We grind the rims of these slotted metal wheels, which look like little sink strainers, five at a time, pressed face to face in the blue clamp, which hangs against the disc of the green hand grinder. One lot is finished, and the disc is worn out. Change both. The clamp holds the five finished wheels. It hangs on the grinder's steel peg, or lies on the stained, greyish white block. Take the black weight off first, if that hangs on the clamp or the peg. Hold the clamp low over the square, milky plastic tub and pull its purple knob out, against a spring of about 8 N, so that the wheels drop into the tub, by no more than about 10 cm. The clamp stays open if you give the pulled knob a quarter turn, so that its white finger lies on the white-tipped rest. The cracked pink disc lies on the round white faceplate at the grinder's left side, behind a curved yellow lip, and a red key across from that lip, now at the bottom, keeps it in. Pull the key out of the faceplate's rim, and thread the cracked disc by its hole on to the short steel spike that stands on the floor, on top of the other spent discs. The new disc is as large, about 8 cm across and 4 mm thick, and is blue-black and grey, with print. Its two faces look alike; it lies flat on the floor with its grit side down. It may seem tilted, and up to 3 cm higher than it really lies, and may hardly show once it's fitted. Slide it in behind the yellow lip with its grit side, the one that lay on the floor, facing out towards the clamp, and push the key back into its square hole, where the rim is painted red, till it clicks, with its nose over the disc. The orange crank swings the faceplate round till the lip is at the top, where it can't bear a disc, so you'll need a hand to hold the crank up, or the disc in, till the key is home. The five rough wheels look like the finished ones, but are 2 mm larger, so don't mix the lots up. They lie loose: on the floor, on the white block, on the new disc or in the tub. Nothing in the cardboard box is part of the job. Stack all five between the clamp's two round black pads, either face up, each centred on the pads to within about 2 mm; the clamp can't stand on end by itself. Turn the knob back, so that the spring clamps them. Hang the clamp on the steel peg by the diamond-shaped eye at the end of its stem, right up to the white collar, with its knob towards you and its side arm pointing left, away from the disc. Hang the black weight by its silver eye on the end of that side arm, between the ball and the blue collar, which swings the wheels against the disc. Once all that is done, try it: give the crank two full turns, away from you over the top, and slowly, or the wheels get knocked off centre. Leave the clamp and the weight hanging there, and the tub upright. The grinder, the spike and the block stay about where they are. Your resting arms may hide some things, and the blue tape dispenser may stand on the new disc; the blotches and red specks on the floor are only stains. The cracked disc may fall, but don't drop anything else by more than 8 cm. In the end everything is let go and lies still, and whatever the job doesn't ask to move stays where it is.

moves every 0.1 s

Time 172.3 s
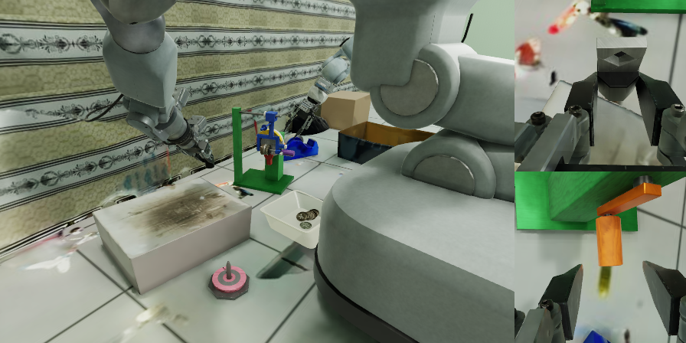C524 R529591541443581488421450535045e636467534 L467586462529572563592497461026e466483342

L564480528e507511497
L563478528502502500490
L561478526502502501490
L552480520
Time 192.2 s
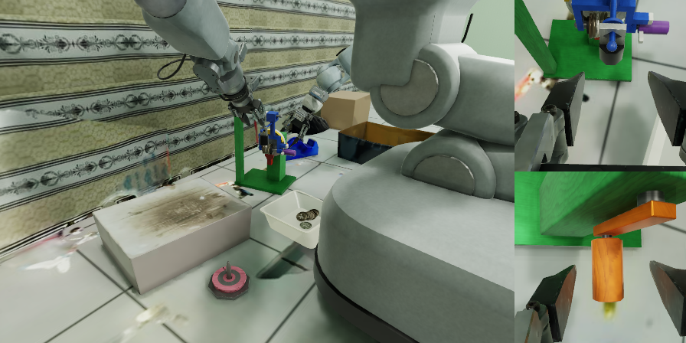C524 R525599537444582487421451536055e635480530 L499562472530571564591499459045e464476339

R510508498
R507505499
R504503500
R503502500
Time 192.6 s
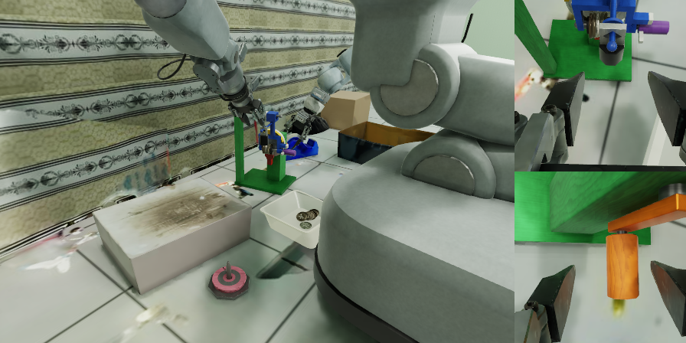C524 R527600537445583487420453536056e636480530 L499562472530571564591499459045e464476339

R503498501
R505494501
R509486502
R511478503
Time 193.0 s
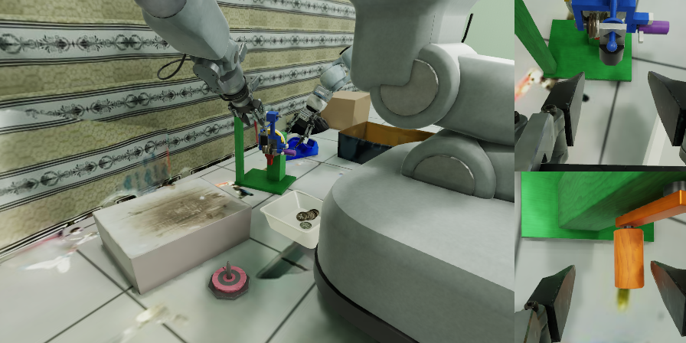C524 R530597537446583487419453536056e639477530 L499562472530571564591499459045e464476339

R513473505
R513471505
R509477503
R505484502
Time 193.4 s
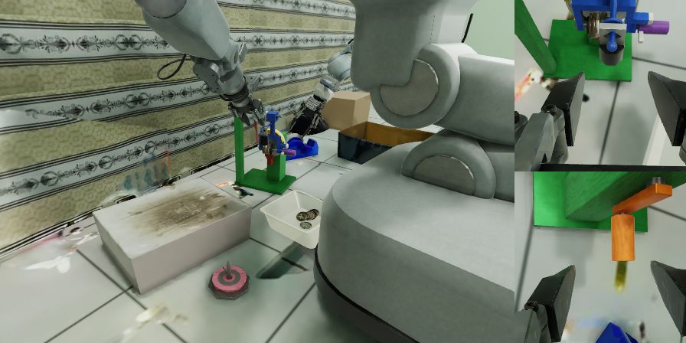C524 R536589539446583487419453536056e646471529 L499562472530571564591499459045e464476339

R500491499
R498495500
R497497500
R497498501
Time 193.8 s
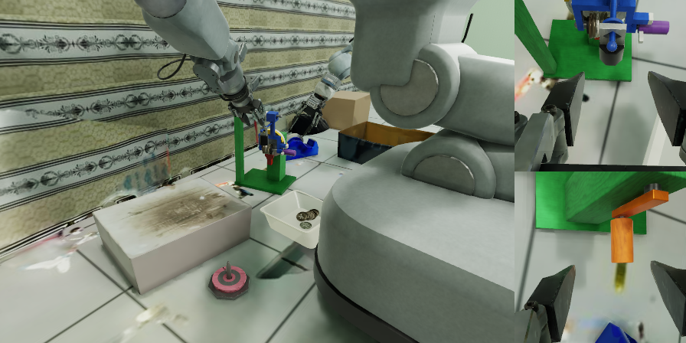C524 R537588539446583487419453536056e647470529 L499562472530571564591499459045e464476339

R497498502
R498498501
hold
hold
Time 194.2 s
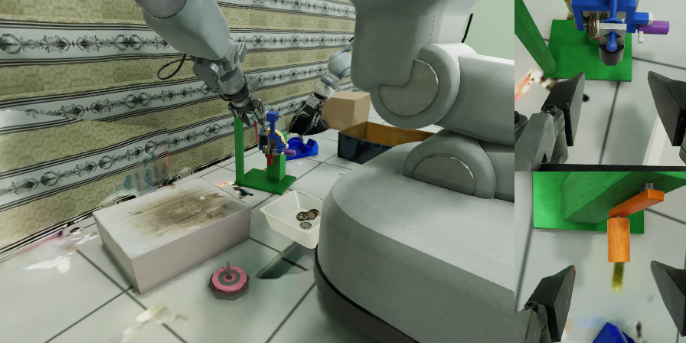C524 R536587539446583487420453536056e646470529 L499562472530571564591499459045e464476339

hold
hold
hold
hold
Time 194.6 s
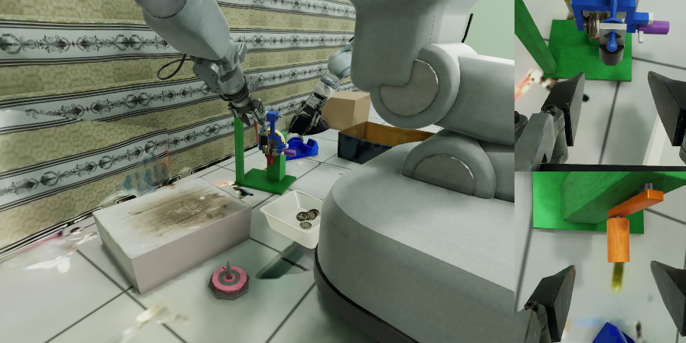C524 R536587539446583487420453536056e646470529 L499562472530571564591499459045e464476339

hold
hold
hold
hold
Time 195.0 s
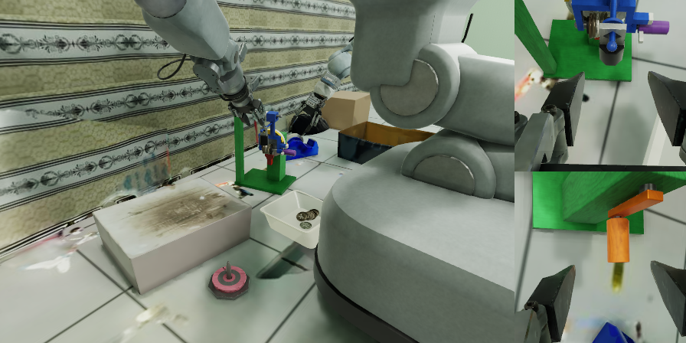C524 R536587539445583487420453536056e646470529 L499562472530571564591499459045e464476339

hold
hold
hold
hold
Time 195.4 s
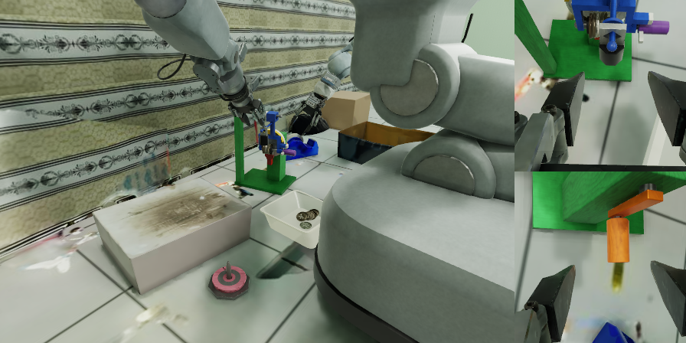C524 R536587539445583487420453536056e646470529 L499562472530571564591499459045e464476339

done
